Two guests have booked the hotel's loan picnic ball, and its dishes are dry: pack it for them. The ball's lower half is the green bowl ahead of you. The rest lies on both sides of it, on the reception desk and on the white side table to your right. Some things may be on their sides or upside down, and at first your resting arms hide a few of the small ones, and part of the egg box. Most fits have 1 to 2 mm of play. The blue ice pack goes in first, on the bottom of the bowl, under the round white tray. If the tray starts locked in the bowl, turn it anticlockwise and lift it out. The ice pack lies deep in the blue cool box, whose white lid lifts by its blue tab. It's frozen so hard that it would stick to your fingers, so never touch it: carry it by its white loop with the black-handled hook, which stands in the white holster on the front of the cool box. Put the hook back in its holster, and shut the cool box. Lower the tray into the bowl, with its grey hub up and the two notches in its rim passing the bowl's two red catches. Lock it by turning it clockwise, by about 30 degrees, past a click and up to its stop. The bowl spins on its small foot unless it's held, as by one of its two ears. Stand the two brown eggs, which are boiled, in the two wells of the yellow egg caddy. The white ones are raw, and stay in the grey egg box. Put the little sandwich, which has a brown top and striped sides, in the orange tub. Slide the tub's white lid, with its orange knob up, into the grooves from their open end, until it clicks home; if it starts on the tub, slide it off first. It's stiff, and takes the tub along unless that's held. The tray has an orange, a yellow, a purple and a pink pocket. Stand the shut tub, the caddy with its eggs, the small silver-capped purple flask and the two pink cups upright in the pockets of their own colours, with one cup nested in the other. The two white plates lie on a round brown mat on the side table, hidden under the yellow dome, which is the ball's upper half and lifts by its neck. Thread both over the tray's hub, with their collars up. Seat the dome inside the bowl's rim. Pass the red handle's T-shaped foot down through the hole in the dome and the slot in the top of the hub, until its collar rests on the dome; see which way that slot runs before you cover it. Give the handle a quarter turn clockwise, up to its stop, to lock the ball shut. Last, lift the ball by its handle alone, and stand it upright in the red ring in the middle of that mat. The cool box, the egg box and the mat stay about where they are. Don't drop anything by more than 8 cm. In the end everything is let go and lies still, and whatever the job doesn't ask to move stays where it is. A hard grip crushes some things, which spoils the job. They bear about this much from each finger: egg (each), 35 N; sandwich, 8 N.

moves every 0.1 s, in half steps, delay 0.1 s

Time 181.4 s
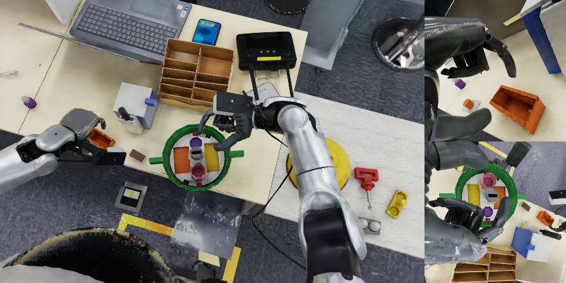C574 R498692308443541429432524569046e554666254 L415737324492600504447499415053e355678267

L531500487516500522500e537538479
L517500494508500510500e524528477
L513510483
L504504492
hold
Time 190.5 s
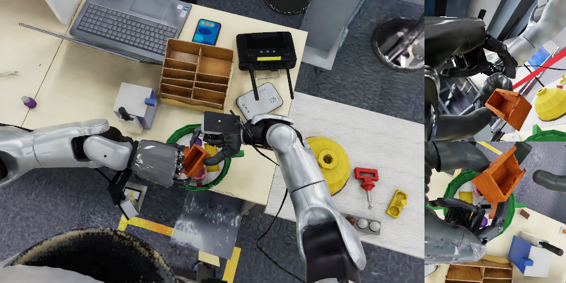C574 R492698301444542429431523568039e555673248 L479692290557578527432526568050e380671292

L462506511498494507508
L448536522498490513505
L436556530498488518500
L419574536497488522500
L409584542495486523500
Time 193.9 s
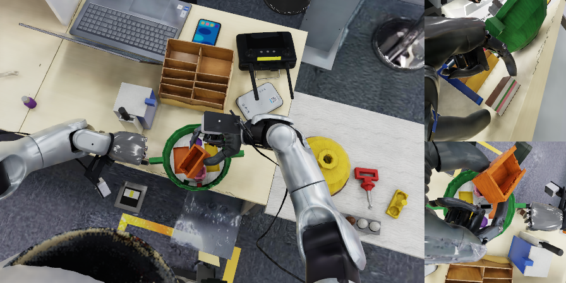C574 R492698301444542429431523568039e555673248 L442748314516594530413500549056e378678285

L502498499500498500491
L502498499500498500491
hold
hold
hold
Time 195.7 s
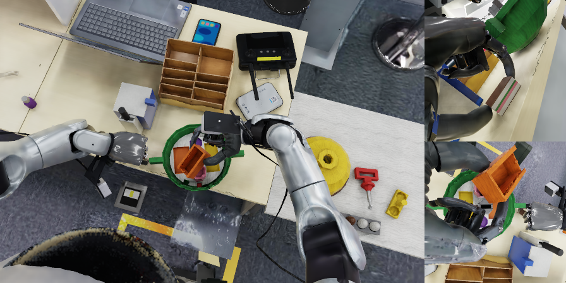C574 R492698301444542429431523568039e555673248 L443747313517594530413500549045e377678285

L488474508
L489474510
L492484507
L496494506
L499498503
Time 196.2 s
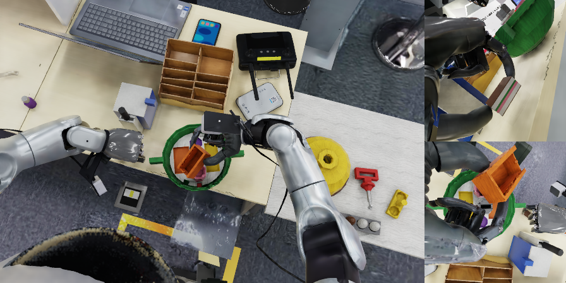C574 R492698301444542429431523568039e555673247 L441743314517594529413500549045e373675286

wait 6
R501504502501508504490 L492482501
R501508504501516508490 L482466502
R504520505501532516490 L481452507500498500500
R505526509503542522490 L487446505501496502500
R505532502502544523490 L511436501503492501500
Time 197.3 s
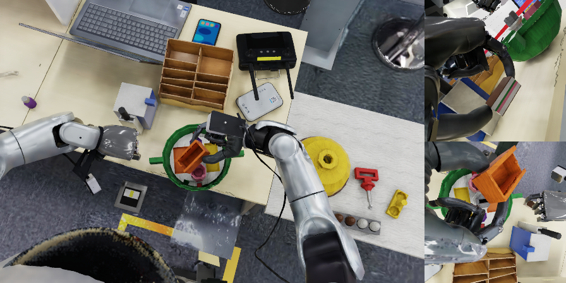C574 R492699303429539441442516580039e555678241 L439735314516594529412500548045e368672286

R503530503502546525490 L527430499502488499500
R501530504503546527490 L541418496502486499500
R499532504501546527490 L545412495500486500500
R497530503502544525490 L551406493502486499500
R497528503502544525490 L551408495502486499500
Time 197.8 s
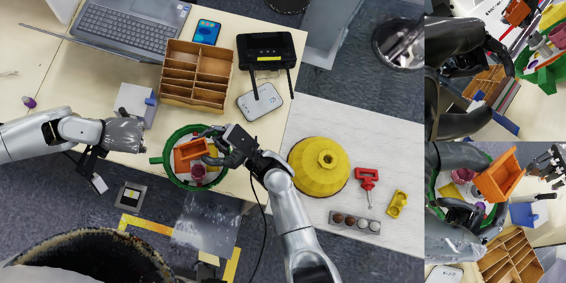C574 R493705306405522478478503598039e550689226 L447716313511595531407499537045e365667288

R496520501500534519490 L555408494501486497500
R496518499498522513490 L559408492502484499500
R497510499500510506490 L574422487502482499500
R497506499 L588434485501478497500
L602464477501474497500
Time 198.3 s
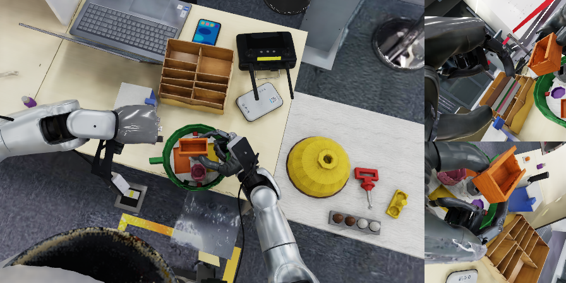C574 R493709307401510500500500600039e542692219 L460696312503595532402497519045e373665294

L612488474501474497500
L600506472497478499500
L588510474497482499500
L561518481497488499500
L541524484497492499500
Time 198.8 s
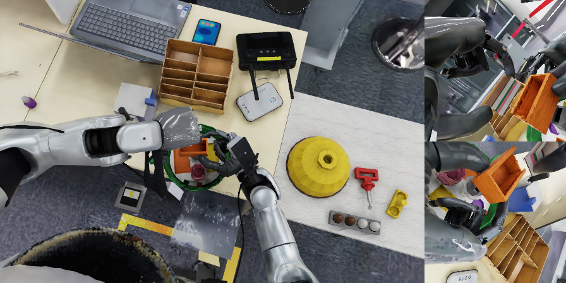C574 R493709307401510500500500600039e542692219 L482694309496594533400497497045e395671294

Re511498502 L518520492
Re511498502 L508510493
L501502497
L501502497
hold
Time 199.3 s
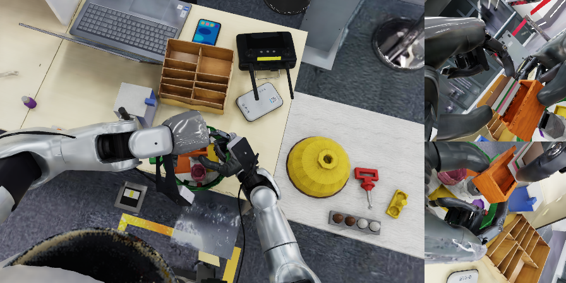C574 R493709307401510500500500600039e543692219 L485697308495594532400497494045e400673293

hold
hold
hold
hold
L503508503501506496500
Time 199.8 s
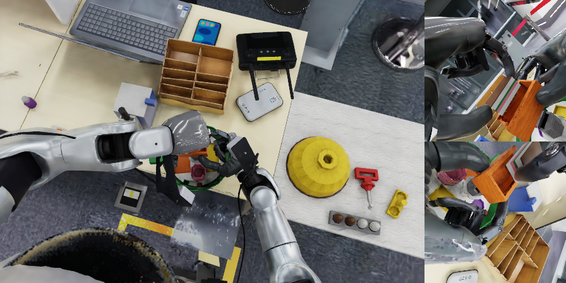C574 R493709307401510500500500600039e544692219 L485697307495595532400497494045e399674292

L503516508499510492500
L495522510
L494522506
L496514501
L496506501
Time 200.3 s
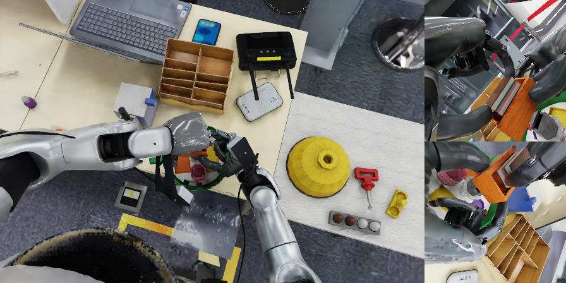C574 R493709307401510500500500600039e544692219 L486701308500595532400501498045e398674292

L497502503
L497502503
L497502503
L497502503
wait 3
L500500500500500500514
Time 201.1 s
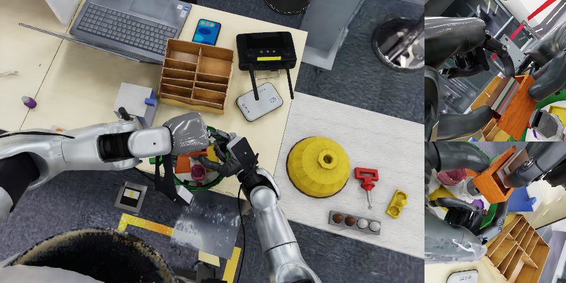C574 R493709307401510500500500600039e544692219 L486701308500595532400500498045e398674292

L500498500500500500514
L499496498500500500507
L501494497
L500480500
L500466500
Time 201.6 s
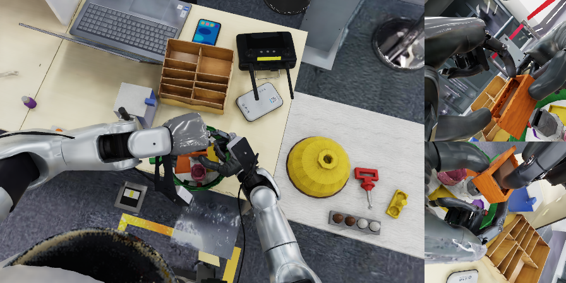C574 R493709307401510500500500600039e544692219 L485700308499595532400500498052e397675292

L489470499501492497500
L477482500501486496500e484518484
L451506494497478492475
L435524489495470491475
L406540486492458490487
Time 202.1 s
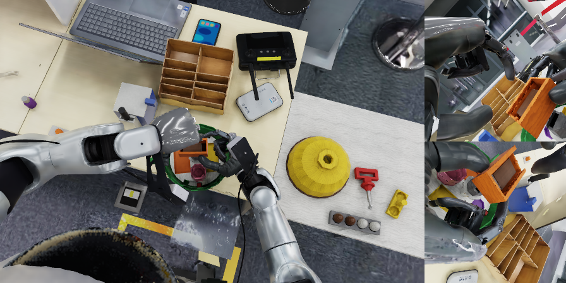C574 R493709307401510500500500600039e544692219 L479696308500595532401505485038e392678287

L388546482491448486500
L378556477491444486500
L376558473489446487500
L379558474489446487500
L379556474489446487500e434518358
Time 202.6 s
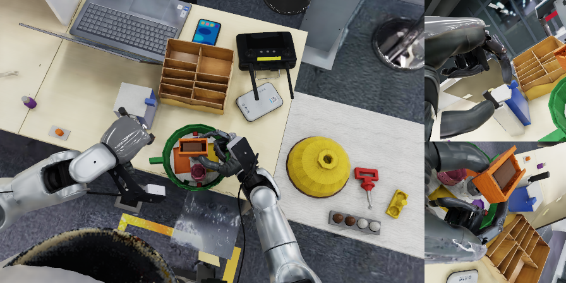C574 R493709307401510500500500600039e544692219 L449705307500596528425519437031e371689261

L382558482489446487500e453510358
L388564482486446484500
L394564501488446483500
L396564517490446484500
L400562530490444484500e538514427
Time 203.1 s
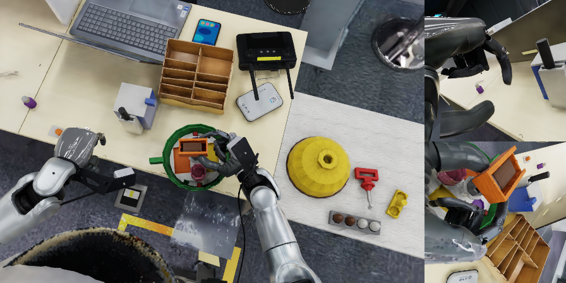C574 R493709307401510500500500600039e544692219 L422717309502597524463523410031e362690237

L404560535490444484500e561524439
L417562531489444481500
L414558538493444479500
L412554545493446481500
L413550547494446483500e575526521
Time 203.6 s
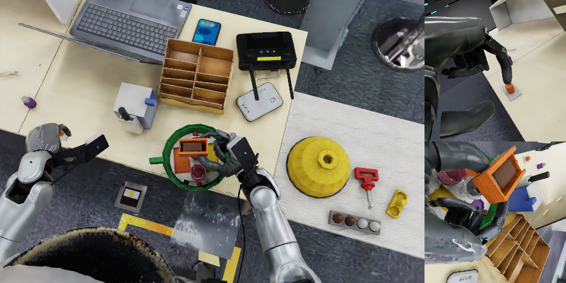C574 R493709307401510500500500600039e544692219 L394733321506598519519517403031e373695229

L435536539497458486500e575524521
L472530524497472486500
L488512515499486492500
L496502508501494496500e516504505
Le513502500
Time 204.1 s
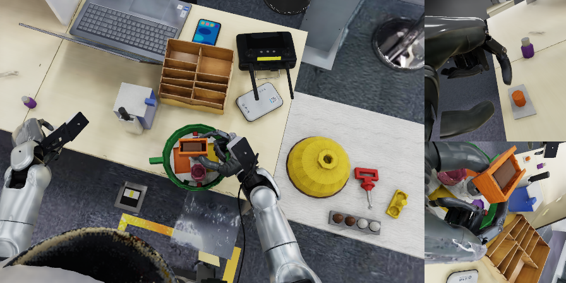C574 R493709307401510500500500600039e544692219 L383738326508598519541514410031e382698233

L506502500
L504500501
hold
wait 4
L496512512
L490524527500496500500
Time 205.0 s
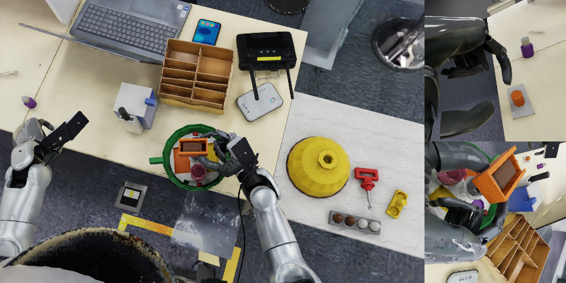C574 R493709307401510500500500600039e544692219 L383739327509598519542513410031e384698234

L490528531e531506534
L493526528e537506534
L508530516
L508528510
L502516506
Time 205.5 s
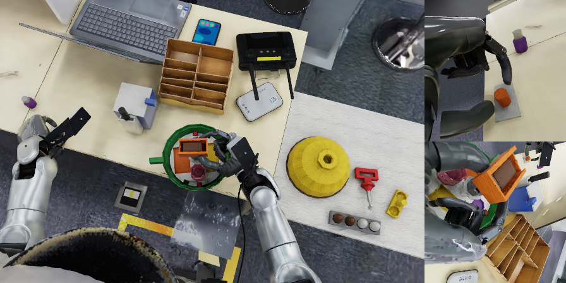C574 R493709307401510500500500600039e544692219 L382747332508598519543514411031e389699240

L501504504
hold
hold
hold
L500500500501500502471
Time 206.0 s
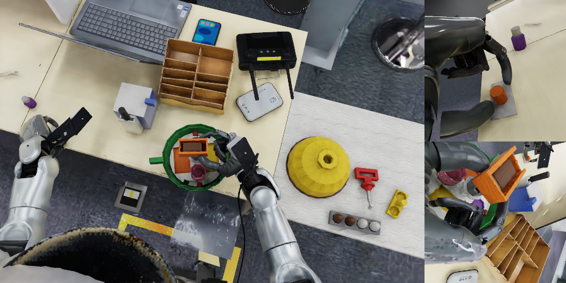C574 R493709307401510500500500600039e544692219 L382748333509598519543513411031e390699241

L500500500501500502471
L500502500500498500488
L500502500500498500488
L500500500500500500488
hold
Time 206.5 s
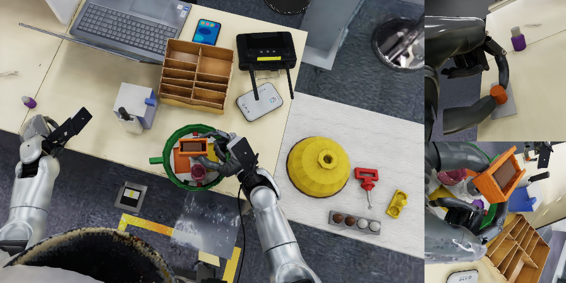C574 R493709307401510500500500600039e545691220 L382748333508598519544514411016e389699240

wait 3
R498492494501492502490 L500484500
R497482491501482502490 L499468498
R495472485501466502490 L509460495500506500490
R493466481499456503490 L515464488500514500490
R495466480500452500490 L533466478500528500490e495500468
R495470480500450500490 L545466470501540502490e485496463
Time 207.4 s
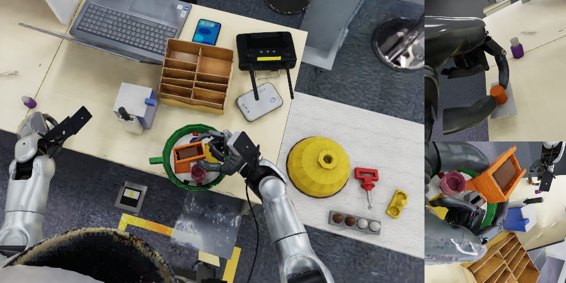C574 R490702302405507468468501595039e549689226 L386739331510598518533514406016e387698237

R499480490501464502490 L560462460500548500490
R500488500501476502490 L565458454499556503490
R498494501500488500490 L560456454499558503490
R499496503 L561456456501558502490
L562454458501558504490
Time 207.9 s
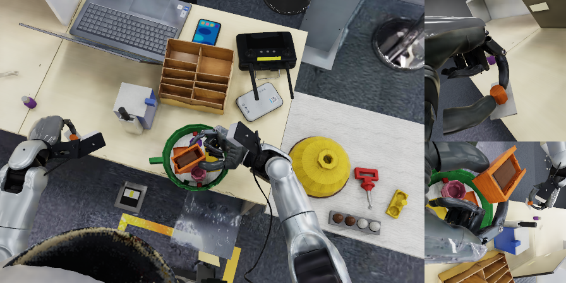C574 R490699300413506450450500587039e552684235 L404728320519598510484513402016e378696231

L562454458501556504490
L562452459501556504490
L565454461501558502490e445480538
L563450463503558501490e450480551
L560450466503558503490
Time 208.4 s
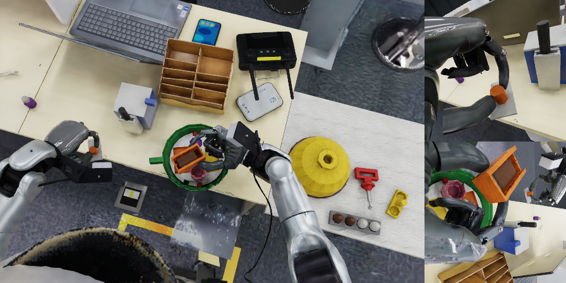C574 R490699300413506450450500587039e552684235 L421718309521598500441512420016e368693235

L565448467503558503490
L566448471505558502490
L566446471504556501490
L567444473504556501490
L569444472504556499490
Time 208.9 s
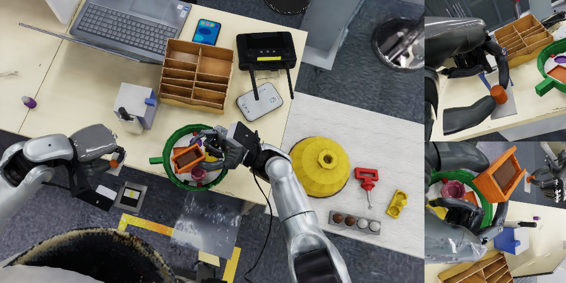C574 R490699300413506450450500587039e552684235 L441706296516598487407511466016e366689254

L569444474506556498490
L572444475506556498490e536466610
L574444475504556499490e546458615
L565448492508546499490
L564452495506540498490
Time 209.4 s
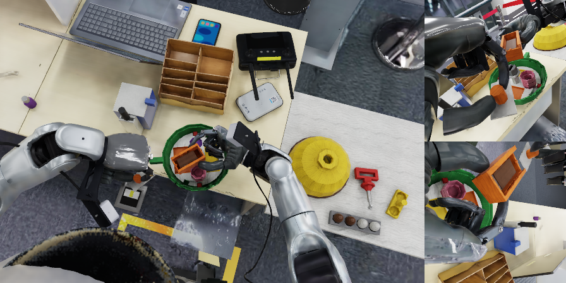C574 R490699300413506450450500587039e552684234 L458695286508598481402511515016e374684276

L554468504503524497490
L546482518503508497490e532466548
L525494512e511474532
L506492517
L498498507
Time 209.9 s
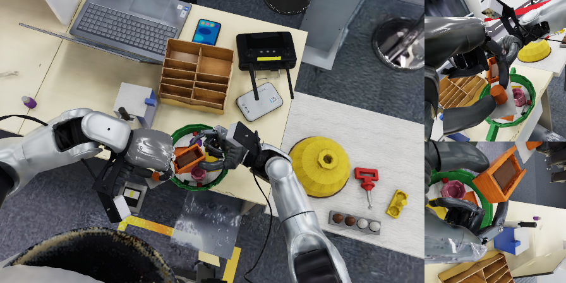C574 R490699300413506450450500587039e552684234 L467691287507598481404512526016e383678286

hold
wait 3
L504498505
L508498506499498503490
L510498505
L512498504499498503490e504476524
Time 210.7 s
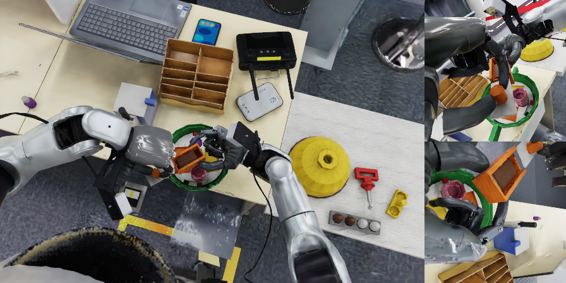C574 R490699300413506450450500587039e552684234 L467691289506598481404510525016e383678287

L507498502e499476522
L499496511
hold
hold
hold
